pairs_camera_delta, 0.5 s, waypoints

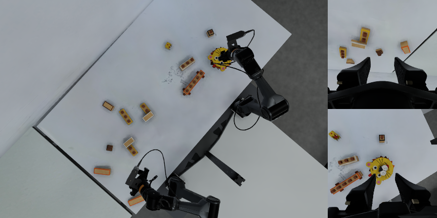R 329 -287 1174, -3 -27 96, 94 -34 -6, 51. L -152 333 1161, -48 -25 84, -50 86 -3, 50. Camera 1340, 0 -4 -100

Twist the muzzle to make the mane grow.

R: position x=-2 y=+1 z=+86 rotation rx=-3.2 ry=-3.5 rz=+20.2 grip=-1 | L: position x=+0 y=+0 z=+0 rotation rx=-0.1 ry=+0.0 rz=+0.0 grip=+1
